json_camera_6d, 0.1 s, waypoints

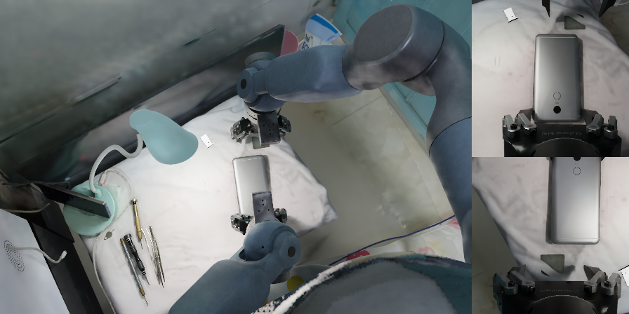R 57 -41 1285, 1 30 95, -99 13 -4, 90. L 47 128 1248, -6 -11 99, 99 -13 4, 77. Camera 1305, 0 -30 -95
{"right": {"position": [0.057, -0.041, 1.285], "rotation": [0.137, 0.943, -0.303, -0.990, 0.133, -0.036], "gripper": 0.090}, "left": {"position": [0.047, 0.128, 1.248], "rotation": [-0.120, -0.986, -0.115, 0.991, -0.125, 0.042], "gripper": 0.077}}

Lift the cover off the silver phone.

{"right": {"position": [0.045, -0.034, 1.279], "rotation": [0.138, 0.944, -0.298, -0.990, 0.129, -0.051], "gripper": 0.090}, "left": {"position": [0.047, 0.129, 1.248], "rotation": [-0.118, -0.987, -0.111, 0.991, -0.124, 0.045], "gripper": 0.055}}
